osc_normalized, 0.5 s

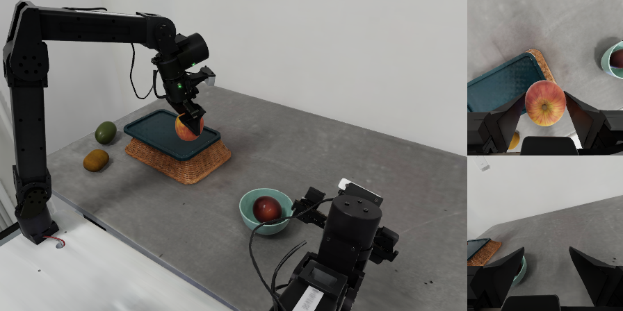R 274 -276 153, 93 19 -30, 10 -95 -28, 85. L 367 152 155, 20 -11 -97, -53 -85 -2, 70. Camera -199 -345 585, 68 45 -58, 54 -84 -1

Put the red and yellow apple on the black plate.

[-0.003, 0.003, 0.000, -0.002, 0.004, -0.004, -1.00, 0.411, 0.122, -0.061, -0.001, 0.005, 0.078, -0.47]
